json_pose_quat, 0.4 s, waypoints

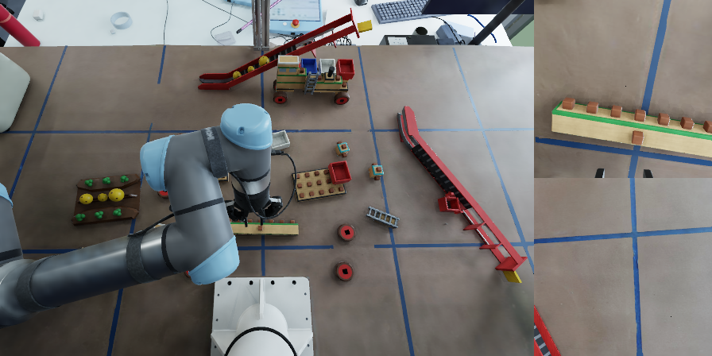R 435 -814 213, 0 10 -100, -4 -99 -10, 88. L 264 20 118, -33 1 -94, 7 -100 -4, 36. Camera 184 -5 699, 32 -2 -95, -3 -100 1
{"right": {"position": [0.435, -0.814, 0.213], "rotation": [0.048, -0.999, 0.019, 0.000], "gripper": 0.088}, "left": {"position": [0.264, 0.020, 0.118], "rotation": [0.013, -0.985, -0.036, 0.168], "gripper": 0.036}}

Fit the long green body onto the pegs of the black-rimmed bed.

{"left": {"position": [0.253, 0.005, 0.051], "rotation": [0.001, -0.984, 0.023, 0.178]}}
